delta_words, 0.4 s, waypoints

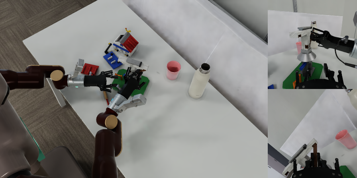R 23 1060 677, 53 -12 84, 63 71 -30, 10. L -86 1120 669, 100 0 -3, -3 1 -100, 36. Camera 1218, 0 87 49, 100 0 0

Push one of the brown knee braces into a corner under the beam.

R left 2 near 2 open 14 L right 0 tipaway 0 open 1
